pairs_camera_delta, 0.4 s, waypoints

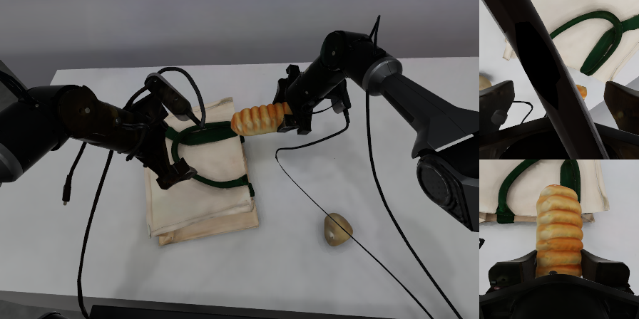R 89 -93 729, -36 35 86, -11 -94 33, 53. L -112 -18 590, 39 17 91, -53 -76 37, 99. Camera 733, -13 -51 -85

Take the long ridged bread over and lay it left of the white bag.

R: position x=-38 y=+27 z=-28 rotation rx=-0.2 ry=-5.1 rz=-6.7 grip=-7 | L: position x=+30 y=-13 z=+30 rotation rx=-7.0 ry=+2.6 rz=+9.9
